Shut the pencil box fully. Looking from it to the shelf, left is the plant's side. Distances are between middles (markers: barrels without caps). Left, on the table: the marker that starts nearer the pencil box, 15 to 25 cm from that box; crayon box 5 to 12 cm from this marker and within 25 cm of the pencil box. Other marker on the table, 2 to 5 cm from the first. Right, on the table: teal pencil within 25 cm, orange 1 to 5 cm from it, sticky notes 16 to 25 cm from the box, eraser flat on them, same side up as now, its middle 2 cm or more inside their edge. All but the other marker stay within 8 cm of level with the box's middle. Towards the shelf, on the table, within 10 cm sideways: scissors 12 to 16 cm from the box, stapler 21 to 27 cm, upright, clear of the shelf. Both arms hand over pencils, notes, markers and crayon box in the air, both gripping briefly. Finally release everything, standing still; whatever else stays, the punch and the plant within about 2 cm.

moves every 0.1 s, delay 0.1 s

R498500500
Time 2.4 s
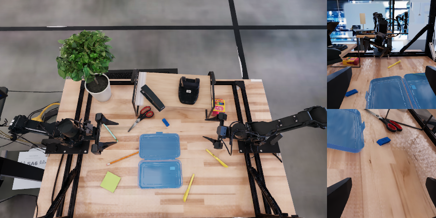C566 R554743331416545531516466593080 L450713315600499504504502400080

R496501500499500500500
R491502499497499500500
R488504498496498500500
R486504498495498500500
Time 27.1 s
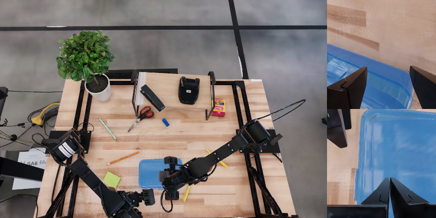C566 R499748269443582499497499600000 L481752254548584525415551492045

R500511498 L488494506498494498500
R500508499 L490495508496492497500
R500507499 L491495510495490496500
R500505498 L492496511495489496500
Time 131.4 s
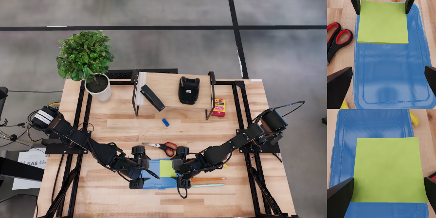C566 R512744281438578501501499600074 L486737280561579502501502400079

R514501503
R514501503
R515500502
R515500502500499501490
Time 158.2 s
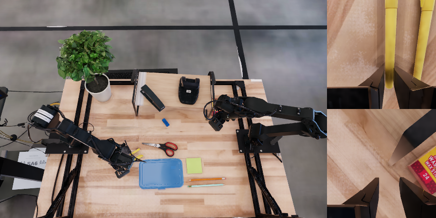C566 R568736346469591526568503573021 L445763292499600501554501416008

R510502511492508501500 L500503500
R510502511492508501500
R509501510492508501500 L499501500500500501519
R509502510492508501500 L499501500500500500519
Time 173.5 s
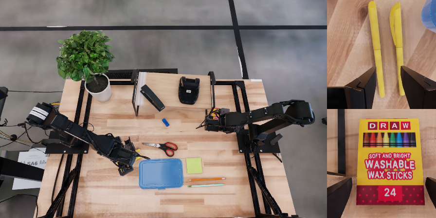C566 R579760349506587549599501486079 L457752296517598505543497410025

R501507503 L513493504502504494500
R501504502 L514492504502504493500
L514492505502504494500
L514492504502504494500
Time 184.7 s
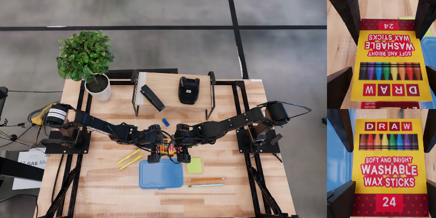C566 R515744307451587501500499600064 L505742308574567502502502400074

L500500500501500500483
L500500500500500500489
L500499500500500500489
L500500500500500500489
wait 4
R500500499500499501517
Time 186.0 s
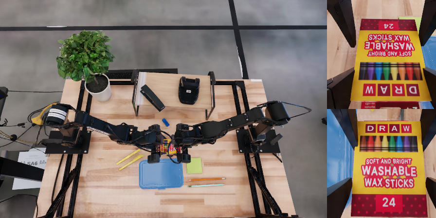C566 R514743307450587500499499600080 L505743308574568503502502400065

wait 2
R501498500
R503497500
R505493500 L499500500
R506489500 L498499500
R506489500 L498500500
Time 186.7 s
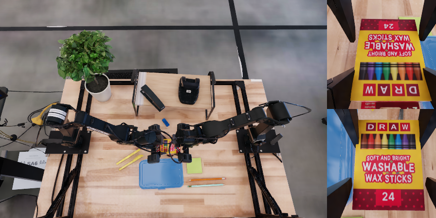C566 R516742307450587500499499600080 L505742308574568503502502400065

R506490500 L497499499
R505490500 L495500499
R505490500 L493500499
R505490500 L491500498
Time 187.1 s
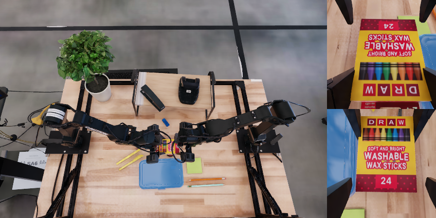C566 R518738307450587500499499600080 L504742308574567502502502400065

R503492503500502500500 L490500496
R502494504500503501500 L488501493500498500490
R499500508500506502500 L488501493
R498505511500509501500 L488500492500498500490
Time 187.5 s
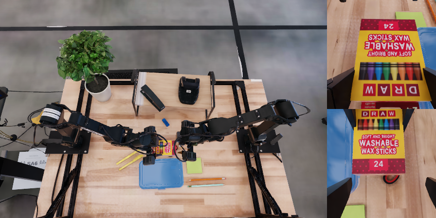C566 R520735308450587502501499600080 L499742305574567503503502400065

R496507512500510501500 L488500493
R496507511500509501500 L488500492500498500490
R496508512501509501500 L487501492
R495508512501510501500 L487501492499498500490
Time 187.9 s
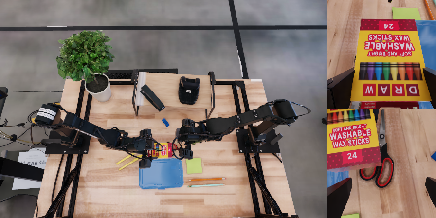C566 R518738312449586508514499599080 L495742302574567505505502400065

R496508513500510501500 L487501493
R496507512500510502500 L488501493500498500490
R496507512500510502461 L488500493
R496508512501510501461 L488500493500498500490
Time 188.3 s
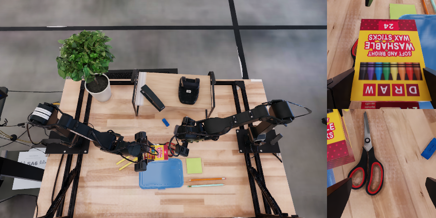C566 R516741318449584517529498596068 L489742299574567507507502400065

R495508512501510501473 L487501493500498501490
R496508512500510501492 L487501493
R496508512500510501500 L488500493500498500490
R495506512500509502500 L488499493
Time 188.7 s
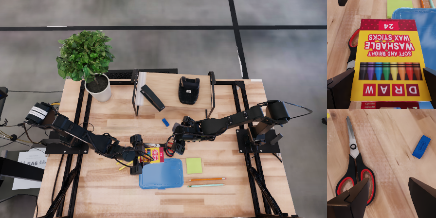C566 R515744322451584524540498591041 L485742296573567508509502400065

R496508512501509502500 L488500493499498500490
R496508512501509501500 L487500493
R496508513501510501500 L487499493500498500490
R496507512500510501500 L488499493
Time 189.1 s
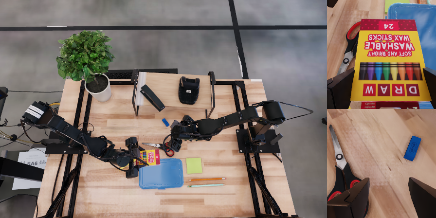C566 R514747327452582531552498586041 L480742293573567509511501401065

R496507511500510502500 L488499493500498500490
R495507511500510502500 L488500493
R495508513500510501500 L487499492500498500490
R496507513501509501500 L487500493
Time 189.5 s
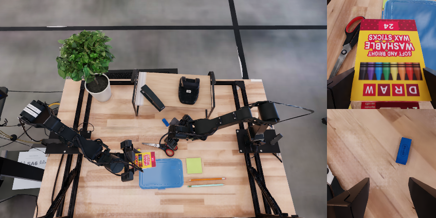C566 R512750332456581537563499578041 L475741290573567511513502401065

R495507512501509502500 L488500493500498500490
R496508512501510502500 L488501493
R495507512500510502500 L487500492500498501490
R496507512500510501500 L487500493
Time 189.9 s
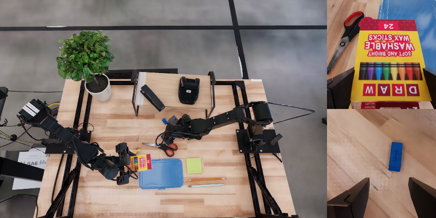C566 R510754337460580545574500567041 L469741286573567513515502401065

R496507510500509501500 L488500493500498500490
R496507510501509501500 L489500493
R497504507501506501500 L488501493500498500490
R498502505500503501500 L487502492
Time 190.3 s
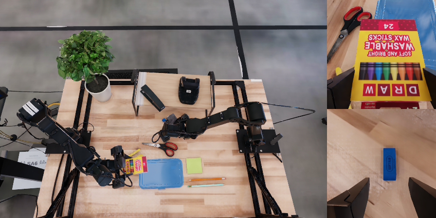C566 R509756341464579549581500559041 L465741284573567514517502402065

R498501503500502501500 L488501492500498500490
R499501502 L489501492500498500490
L489502492
L489504492500498500490
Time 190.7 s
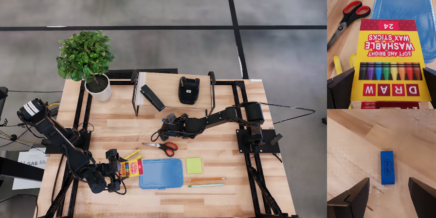C566 R509756342465579550582500557041 L460742280572567516520502402065

L489504491500497500490
L489503492
L490505492499498500490
L491507492
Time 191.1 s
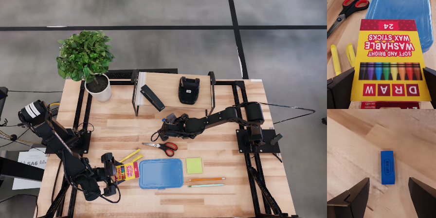C566 R509756342465579550582500557041 L456743277572567518523501403065

L492508491500498500490
L492507492500497500490
L494508491
L495511492500498501490
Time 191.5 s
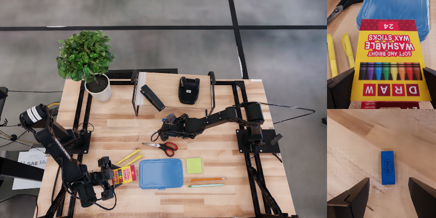C566 R509756342465579550582501557041 L453746273571568519525501403065

L496512493500497500490
L496510493
L498506496
L499506496
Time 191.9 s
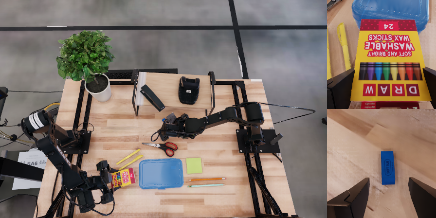C566 R509756342465579550582501557041 L451750270571568521528500404065

L500507496500499500490
L500508496
L500508497500498500490
L500507497
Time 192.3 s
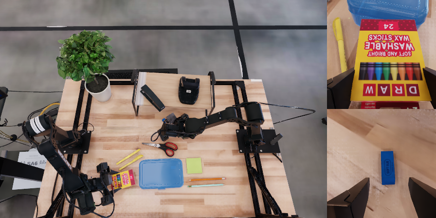C566 R509756342465579550582501557041 L451753269570568522529501404065

L500506497
L500505498
L501505498
L500505498501499500490
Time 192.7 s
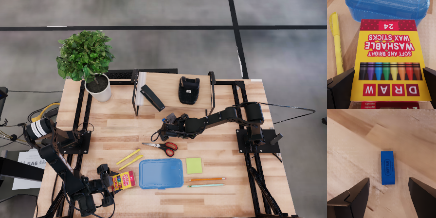C566 R509756342465579550582501557041 L451756268570568522530500405065

L500505499
L500503498
L500504500
L501504499
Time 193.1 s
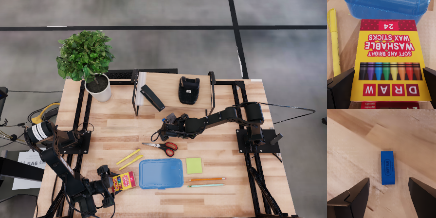C566 R509756342465579550582501557041 L451757267570568523531501405065

L501504500
L500504500
L500504501
L500504500
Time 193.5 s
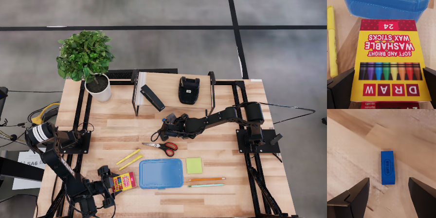C566 R509756342465579550582500557041 L451759267570567523531501405065

L500504501
L500504501
L500503501
hold
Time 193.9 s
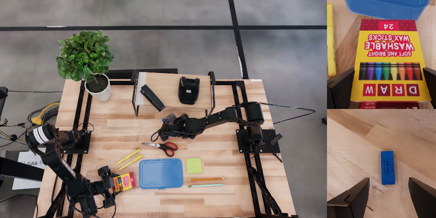C566 R509756342465579550582501557041 L451760267570568523531501405065

L500501501
hold
hold
L499501500500500501516
L500501500500499500516
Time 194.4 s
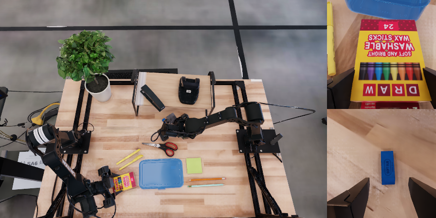C566 R509756342465579550582501557041 L451761267570568523531501405066

L500500500500499500512
hold
hold
hold
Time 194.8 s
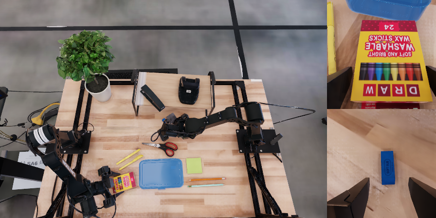C566 R509757342465579550582501557041 L451761267570567524531501405079

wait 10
R499501501 L499499499
R498503502 L497498500
R497506505500499500500 L493494498
R496510506 L491491498
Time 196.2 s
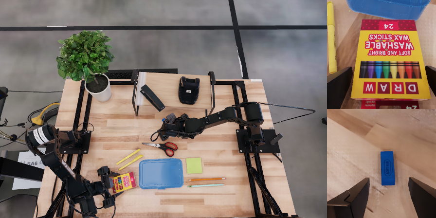C566 R509757343465579550582501557041 L450760266570568524532501405079

R495511507500498499500 L490489497
R495511508 L489490497
R495511507 L489490496
R495511508500499500500 L490489497
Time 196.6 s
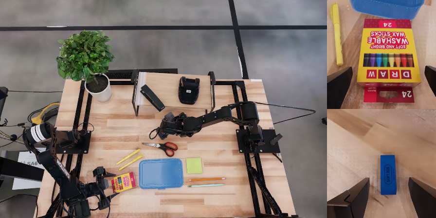C566 R507761346464579550581500558041 L446756265570568524532501405079

R495508505 L491490498
R497506503 L492489498
R499503502 L495489500
L497489501
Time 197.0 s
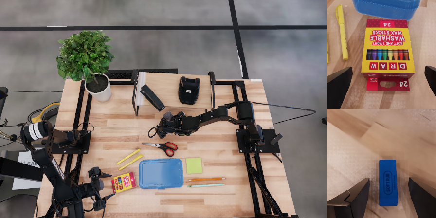C566 R505765348464579549581500559041 L442752264570568524532501405079

L498489501
R499500500 L498491501
R499501500500500500465 L498492502
R500501500500500500465 L499493502
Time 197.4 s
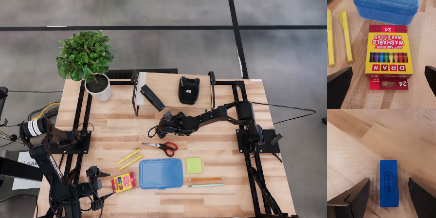C566 R505765348464579549581500559035 L441749265570568524532501405079

R499499499500500500477 L499493501
R500500500500500500489 L499495501
R500500501500500500489 L499495501
R501501500500500499489 L499496501
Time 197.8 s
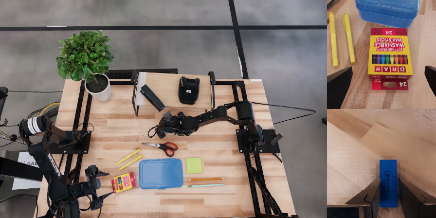C566 R505765348464579549581500559018 L441746265570568524532501405079

L500497500
hold
R500499500
R500498500
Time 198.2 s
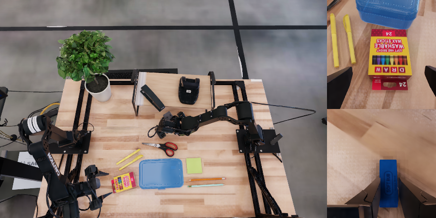C566 R505765348464579549581500559018 L441745265570568524532501405079

R500496500
R500495500
R500495500
R500495500
R500496500
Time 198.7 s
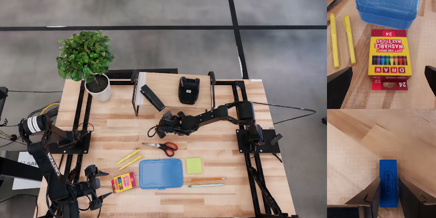C566 R505763348465580549581499559018 L441745265570568524532501405079

R500496501
R499496500
R499495500
R500495500
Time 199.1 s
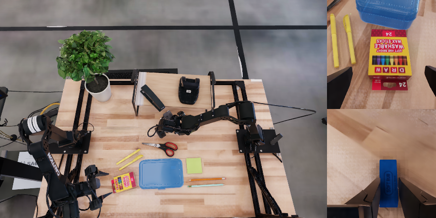C566 R505762348465580549581499559018 L441745265570568524532501405079

R500495500
R500496500
R500495501
R499496501
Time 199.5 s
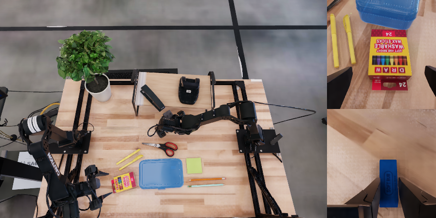C566 R505761348465580549581499559018 L441745265570567524532501405079

R499498500
hold
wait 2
R501499498500499500490
R502500496500498500490
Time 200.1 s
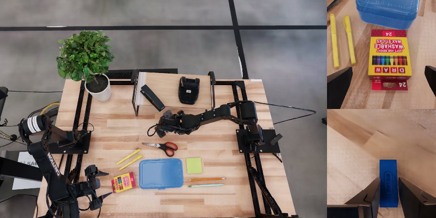C566 R505760348464579549581500559018 L441745265570567524532501405079

R505499492500496501490
R507499489500494500490
R508499487500493500490
R508499487500494500490
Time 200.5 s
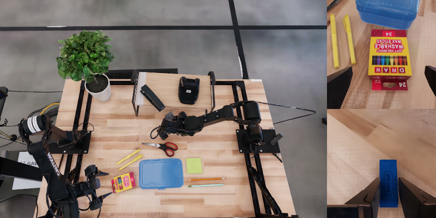C566 R507760344461579547577500564018 L441745265570567524532501405079

R508499488500494500490
R507498488500494500490
R506499490500495500490
R507499490500495500490
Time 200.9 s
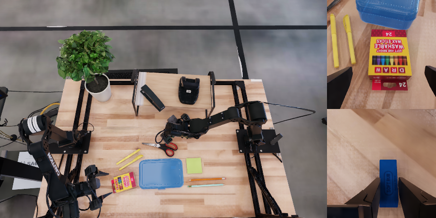C566 R510759339458579544571500570018 L441745265570567524532501405079

R508499489500494500490
R508500487500494500490
R507499487500494501490
R508500487500494500490
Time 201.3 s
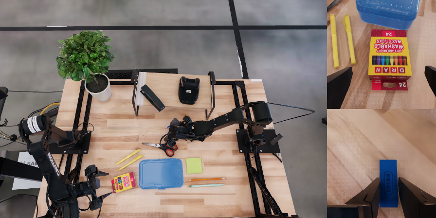C566 R513759335454579540566500575018 L441745265570567524532501405079

R508499488500494500490
R508499488500494500490
R508499488500494500490
R508499488500494500490
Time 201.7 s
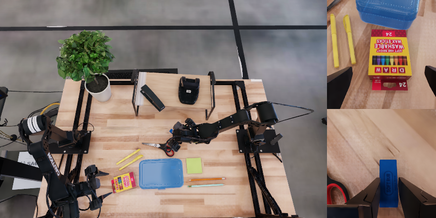C566 R516759330451579536559500581018 L441745265570567524532501405079

R508500488500494500490
R508499488500495500490
R508500487500494500490
R508499487500494500490
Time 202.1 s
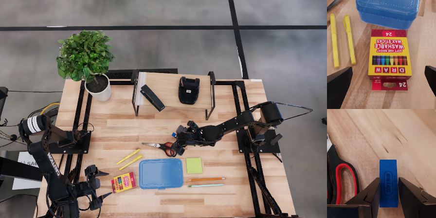C566 R520758325448579532553500585018 L441745265570567524532501405079

R507499488500495500490
R507500489500495500490
R508501488500494500490
R509500488500494500490
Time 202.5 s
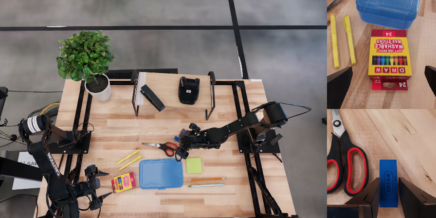C566 R523758319446579528545500589018 L441745265570567524532501405079

R509500487500494500490
R508500487500494500490
R508500487500494500490
R507500489500494500490
